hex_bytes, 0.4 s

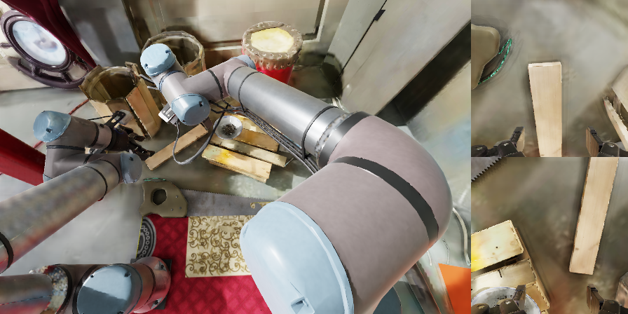R -136 599 451, 15 98 17, -74 0 67, 72. L -342 652 379, 34 88 33, -60 -7 80, 73. Camera 764, -1 89 45, 100 1 0

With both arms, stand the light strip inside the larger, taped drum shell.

9789F49E582784E8BC2EC83F7F98128127D87D92D1
